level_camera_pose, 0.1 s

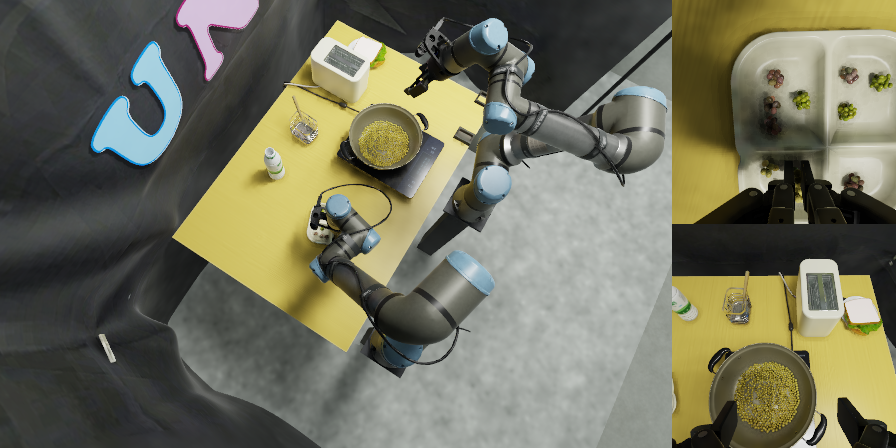R 238 1026 722, -40 88 25, 53 0 85, 87. L 17 1412 351, 0 100 0, 20 -1 98, 9. Camera 1440, 1 97 26, 100 -1 0
R559756430460588525553500585087 L504853338500600500520499598009

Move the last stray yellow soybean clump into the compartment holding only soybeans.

L504855338500600500520500598024
